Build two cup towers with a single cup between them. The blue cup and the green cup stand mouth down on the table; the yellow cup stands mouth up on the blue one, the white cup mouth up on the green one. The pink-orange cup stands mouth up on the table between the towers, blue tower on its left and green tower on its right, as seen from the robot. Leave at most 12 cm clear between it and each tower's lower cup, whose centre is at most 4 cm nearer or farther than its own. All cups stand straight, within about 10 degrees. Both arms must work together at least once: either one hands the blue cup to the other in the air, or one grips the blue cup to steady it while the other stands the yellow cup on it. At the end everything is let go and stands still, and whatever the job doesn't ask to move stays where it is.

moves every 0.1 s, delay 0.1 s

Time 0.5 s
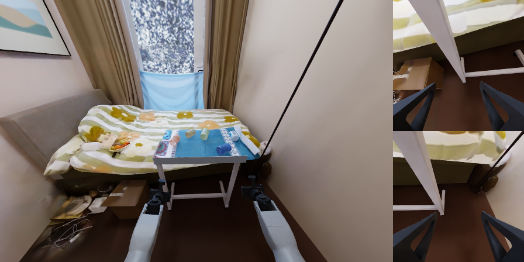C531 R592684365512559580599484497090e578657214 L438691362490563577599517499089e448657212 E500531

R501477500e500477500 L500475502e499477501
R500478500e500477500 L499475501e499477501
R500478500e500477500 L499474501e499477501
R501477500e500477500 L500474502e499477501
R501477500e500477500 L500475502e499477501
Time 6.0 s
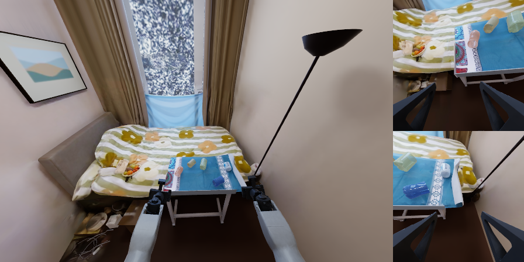C531 R592683365511559580599484498090e581655214 L439689360489563577599517500089e450655210 E500531

Re500498500 L499497501e500498501
L500498501
L500498500
L500498500
L500498500
L500498500
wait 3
L500498501
hold
L500498500
L500497500
R500498500
B505501500
B510501500
B514501500
B518502500
B519502500
B519503500
B520503500
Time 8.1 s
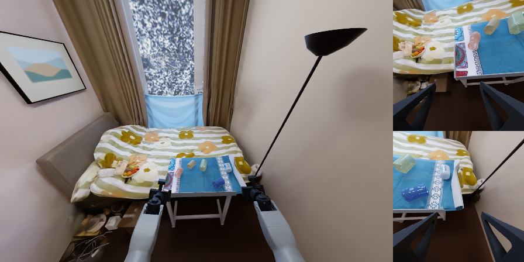C532 R591687363512559579599484497090e577660212 L437693361490563577599517498089e446660211 E500531

B520503500
B520503500
B520502500
B519502500
B519502500
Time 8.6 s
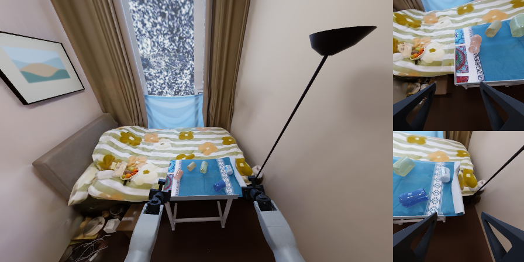C531 R593683368511559580599484498090e581656216 L440689364490563577599517499089e451655213 E500531

B519503500
B519503500
B520503500
B520503500
B520503500
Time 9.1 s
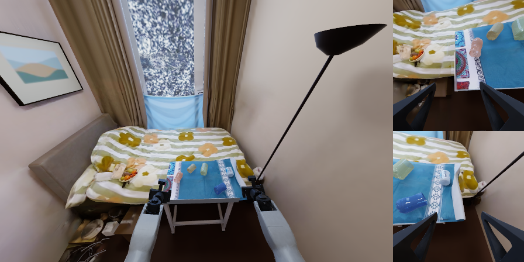C531 R595685365511559580599484498090e583657213 L442691360489563577599517500089e453657210 E500531

B520503500
B519503500
B519503500
B519503500
B519502500
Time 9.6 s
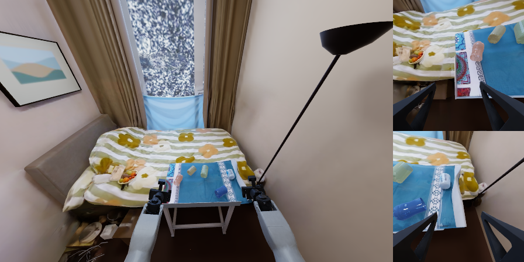C530 R592683366511559580599484498090e581656215 L439689362489563577599517500089e450656211 E500531

B520502500
B520502500
B520503500
R500498501 B520503500
B520503500
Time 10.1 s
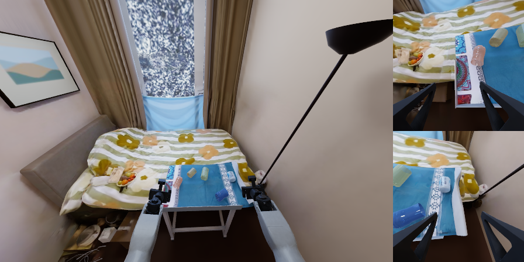C532 R597687366511559580599484498090e586659214 L444693362489563577599517500089e455659211 E500531

B519503500
B519503500
B519503500
B519503500
B520503500
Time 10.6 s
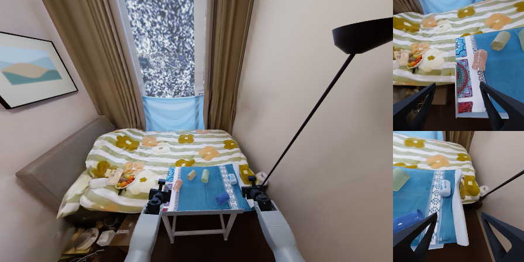C531 R593683366511559580599484498090e581656214 L440689362490563577599517499089e451656211 E500531

B520503500
B520503500
B520503500
B519502500
B519502500
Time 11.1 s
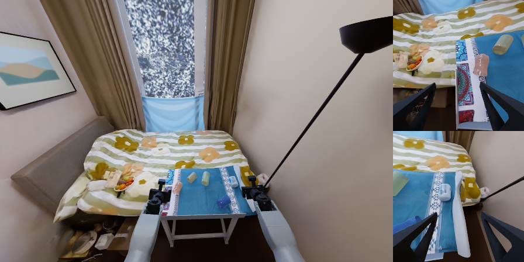C532 R591687371512559580599484497090e578659219 L438693368490563577599517499089e448659217 E500531

B519502500
B520503500
B520503500
B520503500
B520503500
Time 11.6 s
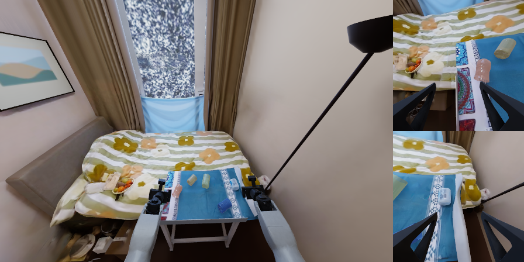C531 R596689366512559580599484497090e583661215 L442695363490563577599517499089e452661213 E500531

B519503500
B519503500
B519503500
B519503500
B520503500
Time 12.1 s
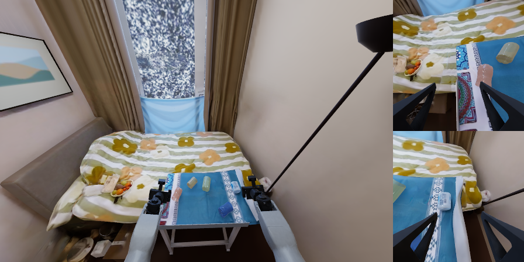C532 R591682365511559580599484499090e580654213 L438688360489563577599517500089e450654209 E500531

B520503500
B520502500
B520502500
B520502500
B519503500
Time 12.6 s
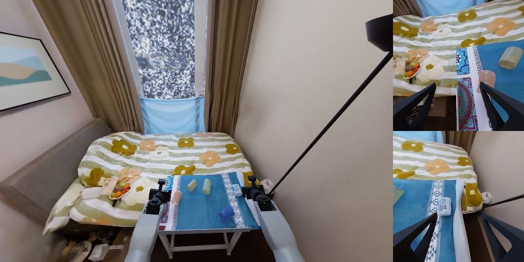C531 R592685365512559580599484497090e579657214 L439690362490563577599517499089e449657212 E500531

B519503500
B519503500
B519503500
B520503500
B520503500
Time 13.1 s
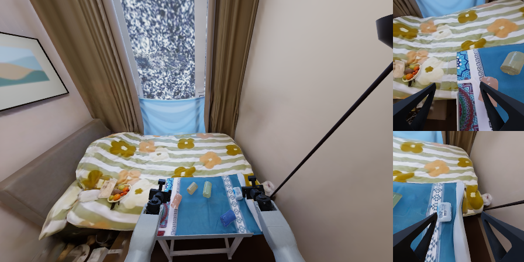C531 R595687370512559580599484498090e583659218 L442693366490563577599517499089e452659216 E500531

B520503500
B520503500
B519503500
B519502500
B519502500
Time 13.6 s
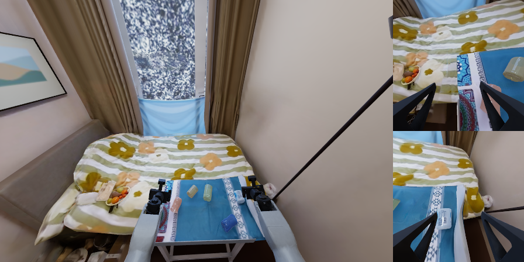C532 R594685364512559580599484497090e581658213 L441691362490563577599517499089e451658211 E500531

B519502500
B520503500
B520503500
B520503500
B520503500
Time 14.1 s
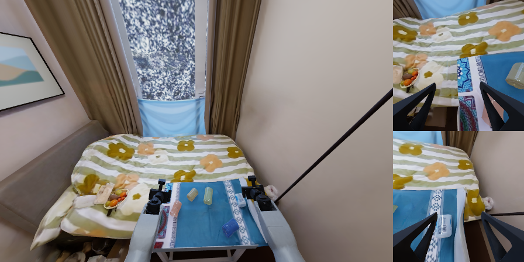C531 R591687365512559580599484498090e579660213 L438693361490563577599517499089e449660211 E500531

B519503500
B519503500
B519503500
B520503500
B520503500
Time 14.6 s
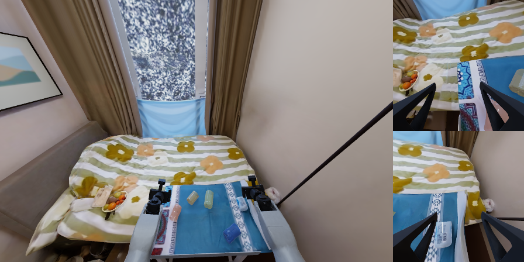C532 R593685366512559580599484498090e581658215 L440691363490563577599517499089e450658212 E500531

B520503500
B520502500
B519502500
B519502500
B519503500
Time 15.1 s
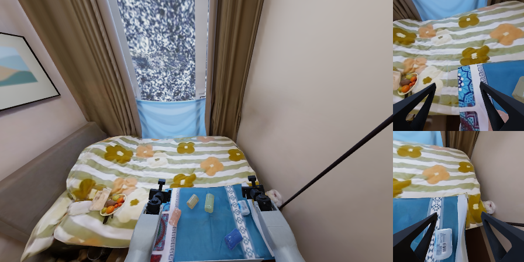C531 R594683367512559580599484498090e582656215 L441689363490563577599517499089e451656213 E500531

B515503500
B510502500
B505502500
hold
hold
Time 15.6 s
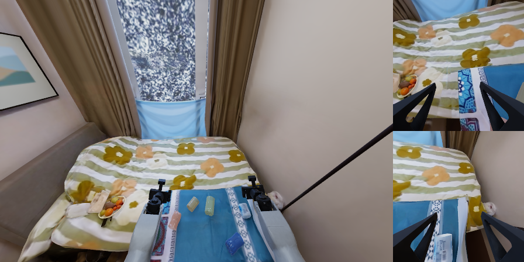C532 R595684364511559580599484499090e584657212 L442690359489563577599517500089e453657209 E500533

hold
E499557
E499557
E500521
hold
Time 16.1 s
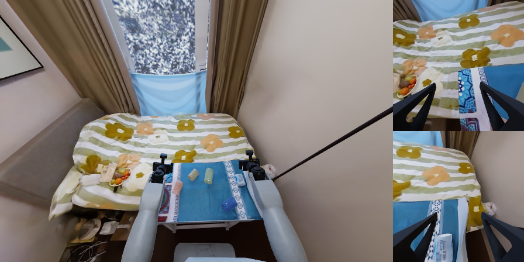C543 R593683364511559580599484498090e582655212 L440689360490563577599517499089e449655210 E500543

hold
R497499496500496499500 L502499500499502502500
R494500492499492497500 L505500500498505504500
R492503482499484493500 L510501499497511508500
R489506473498478490500 L512501499496515511500
R489509468496475487500 L510501499494516513500
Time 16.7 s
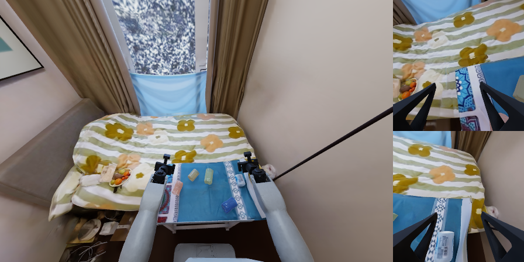C543 R587684359499560580596479517090e592653208 L446691359495566575596525485089e443654211 E500543

R490509467496474486500e564478481 L509499500494515514500
R487506468496472486500e564475487 L510498502495515514500
R486506467496471486500e564471492 L512499501495515513500
R486507466494471485500e563469498 L514500501494514513500
R485508464493471483500e560467503 L514500501493514514500
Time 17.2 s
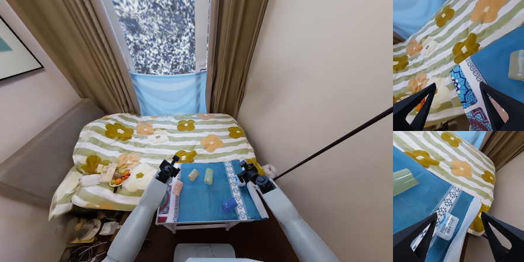C543 R579688346480567571576465555090e616645203 L455693358499573568580542456089e426649217 E500543

R485507464493471483500e557465509 L517499502492514513500
R485506466493471483500e552465515 L518499503492513513500e484488530
R486504469493472482500e546467521 L518498505492510511500e495491531
R488500473494473482500e539469526 L524499504491507509500
R489498477494476484500 L525500502491505505500
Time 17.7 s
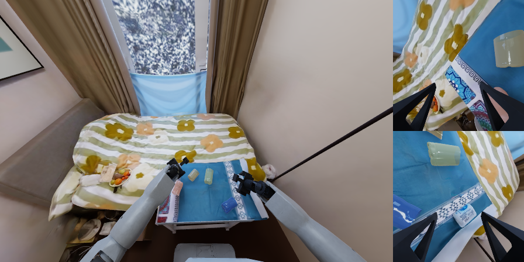C543 R570695329471582550537461584090e635634207 L464695357497582557560547435089e420646228 E500543

R491498481494479485500 L527503500492502502500
R489499481494480484500 L539508494489500496500e559516501
R486499480494480484500 L537507496489497495500e564514502
R485498481493480484500 L536505499489493492500e573511503
R486498482493481484500 L545508495487492487500e580508504
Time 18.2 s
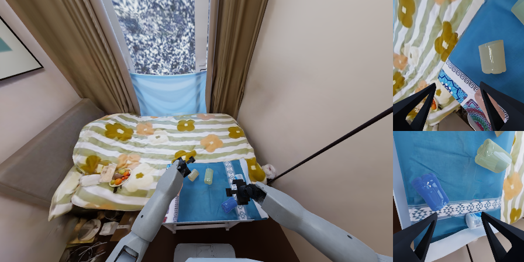C543 R561699311482596523486474596090e643626221 L475697357496590542560536429089e444652231 E500543

R486498483493482484500 L548508494486490483500e583504504
R483498482493482484500 L549508495486488480500e585499505
R482498486494484486500 L545508495487489480500e576496506
R481497488495487489500 L544507495489489480500e568493506
R488497494497492493500 L536505495491492484500e554493504
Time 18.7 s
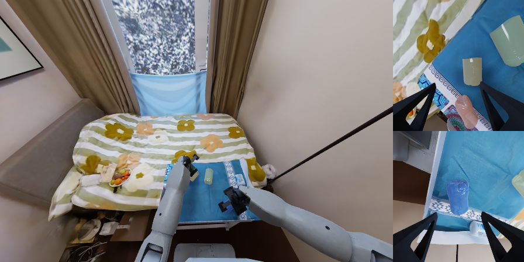C543 R554702299506600506454497589090e640626234 L488701355511595528575511434089e468654232 E500543

R492497499499495496500 L528502497494495488500e539493503
R497498500500497498500 L517498500498499495500
R500498502 L505497500
R502498502 L498498501
R502498502 L497498501
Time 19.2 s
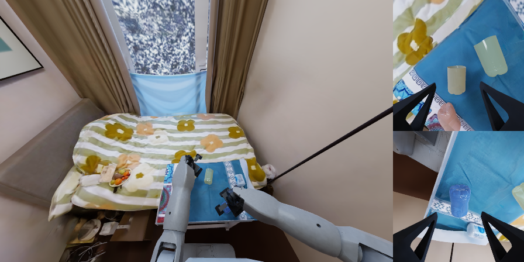C543 R552701298508600505450500587090e637627238 L496702354520595524578499437089e480652233 E500543

R501498502 L498498501
R501498501 L498498501
L499498500
L499498500
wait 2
R500507500499501500500 L501506501
R500515500 L501514502
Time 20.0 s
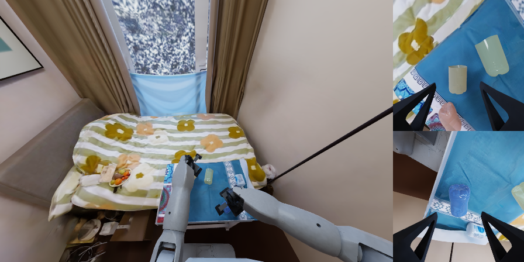C543 R553702299509599505450500587090e637628238 L495702355519595524577500437089e480652233 E500543

R500523500 L503521502501499499500
R497514497e494504499 L507512500e506497499
R497517494 L509514500
R498520497499501500500 L506517501
R498523498 L503522501
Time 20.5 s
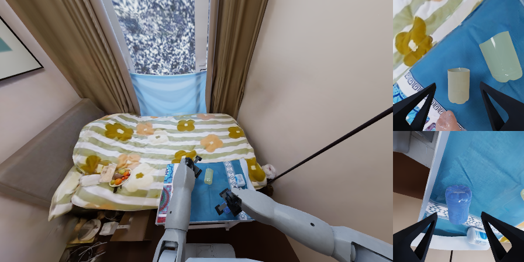C543 R553710300509599506451500587090e635629237 L495710356519595525578501437089e482652234 E500543

R498520496 L506517501
R497510495e495503498 L507507501e497498503
R498509497 L506505502
R498509498 L501506502
R498511497 L498508502
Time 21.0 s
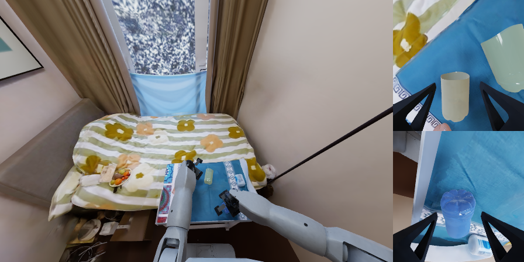C543 R553718300510599506451500587090e632632237 L496718356520595525578500437089e483651235 E500543

R498508496499500500494 L502506501500500500494
R498506496499500500494 L503504501500500500494
R498503497499500501489 L504500501500500499489
R498501498499500501489 L504498501500500499489
R498500497499500500489 L503497501500500500489
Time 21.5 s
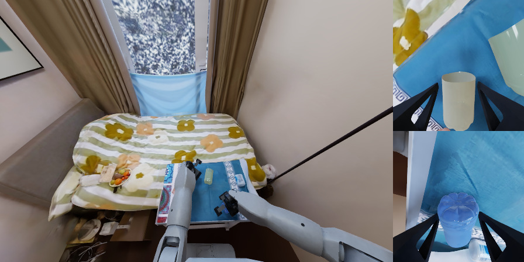C543 R553721300510599505451501587073e631633236 L496721356519595524578500437073e483651236 E500543

R498499497500500500489 L503498501500500500489
R497498498500500501489 L503498500500500499489
R498499498500500501489 L503498500500500499489
R499499498500500500489 L502498500500500500489
R499499498500500500494 L502498500500500500489
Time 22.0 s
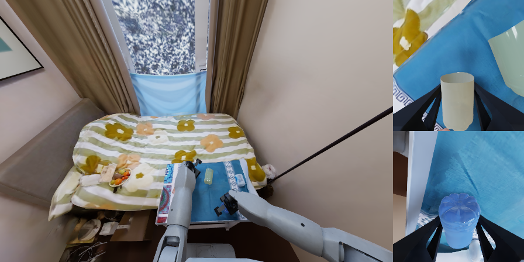C543 R553721300510599505451501587060e631633236 L496721356519595524578500437059e483651236 E500543

R499499498500500500494 L501498500500500500494
R499499499499500500494 L501498500500500500494
R499499498499500500505 L500498500500500500494
R499498499 L500498500500500500505
R499498499
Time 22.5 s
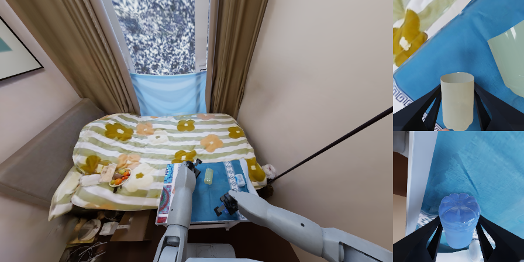C543 R553721300510599505451501587060e631633236 L496721356519595524578500437059e483651236 E500543

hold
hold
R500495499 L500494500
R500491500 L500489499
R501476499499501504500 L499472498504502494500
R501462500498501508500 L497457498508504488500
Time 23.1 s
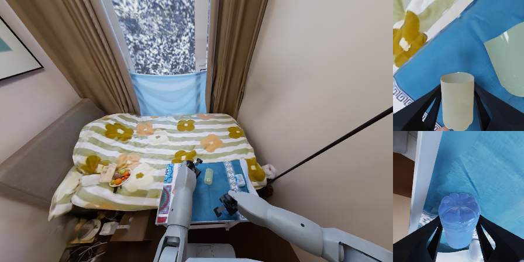C543 R551718297507600502451502587060e633631235 L499715357524594526577498436059e481652234 E500543

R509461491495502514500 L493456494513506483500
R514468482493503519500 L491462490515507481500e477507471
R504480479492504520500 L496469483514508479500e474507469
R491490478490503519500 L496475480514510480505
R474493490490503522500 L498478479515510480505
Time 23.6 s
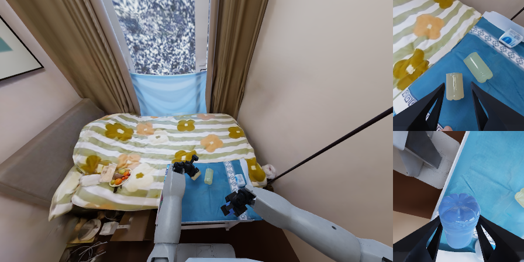C543 R550704290474596490456498590060e643625228 L498695353559569542565490424052e475654223 E500543

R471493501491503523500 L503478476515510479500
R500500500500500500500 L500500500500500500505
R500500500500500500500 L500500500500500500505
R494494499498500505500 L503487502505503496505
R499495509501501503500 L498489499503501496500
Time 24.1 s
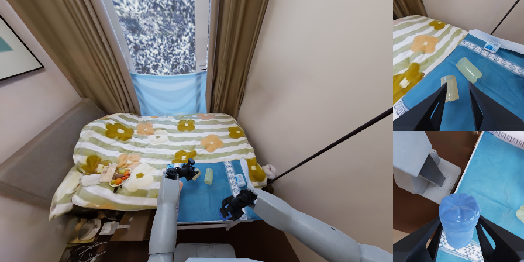C543 R542703287457588482457498590060e642627225 L501688349574551544556489418042e474655218 E500543

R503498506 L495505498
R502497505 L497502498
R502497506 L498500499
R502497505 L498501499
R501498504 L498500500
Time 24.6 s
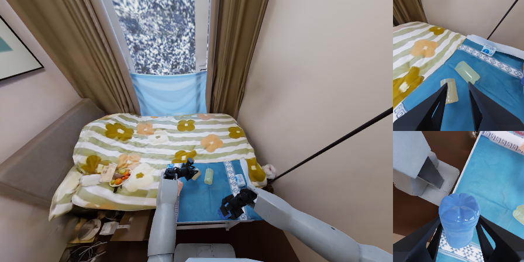C543 R543703288457589482457497590060e641627225 L499689349573552544557489418041e474655218 E500543

R501498503
R501498502
R501498501
R501498501
R492497504499501504500 L499501501499499503540
R484496507497501507500 L499504503497499505540
R470495511494503516500 L500506504493497511530e481500505
R460493512491503523500 L501507506490496516511e477500508
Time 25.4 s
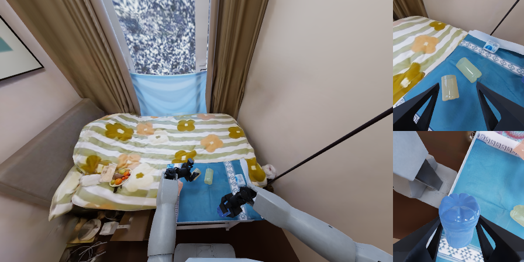C543 R539703290451585481459497591060e639629225 L499692349568559543560489420079e473655218 E500543

R461494512490504526500 L497506506490497518500
R464496509489504527500 L493503509490495518500
R466497507489504527500 L498502508490495517500
R467498506489504526500 L502502507490496517500
R463498507489504526500 L499503507490495516500
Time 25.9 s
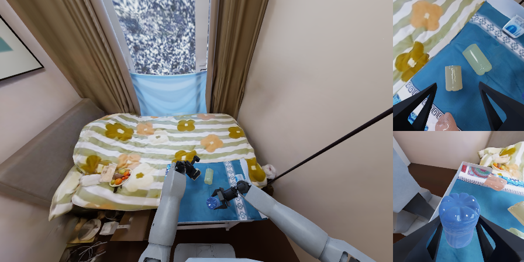C543 R520699299414545474469495595060e623640227 L498698351538587532570495428085e468655226 E500543

R461500509489504526500 L498504507491496515500
R469513507491503521500 L498505508493497512500e527493518
R478525505494502516500 L502506509495497508500e537492514
R489523503497501508500 L514505506497499501500
R495515503 L516506504499501498500
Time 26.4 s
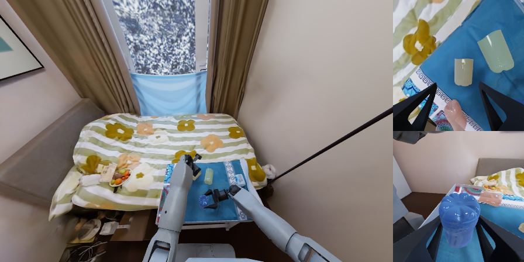C543 R508708301404512475475500597060e605648229 L496702355518596523574502433085e473653234 E500543

R499504501 L505504503
R499498502 Le508497501
R499498500 L502498500e507497500
R499498499 L505497500
R499498499 L507497499
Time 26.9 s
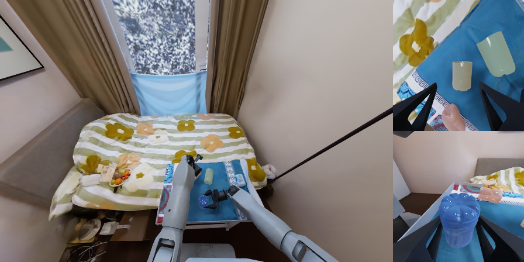C543 R509709302404512475475499597060e603649231 L496704355517596523574502433085e477652235 E500543

R499498499 L505497499
R499498499 L503497500
R499498499 L502497500
R500498500 L501498500
R500498500
